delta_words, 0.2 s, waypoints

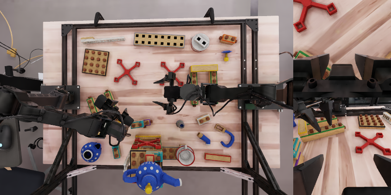R 1 740 23, -90 43 4, 5 1 100, 80. L -162 772 -39, 25 91 33, 78 1 -62, 48. Camera 850, -5 100 0, 100 5 0

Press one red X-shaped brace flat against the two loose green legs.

R right 2 away 4 cw 1 L right 17 down 9 away 75 tipaway 2 ccw 14 tipright 2 open 1
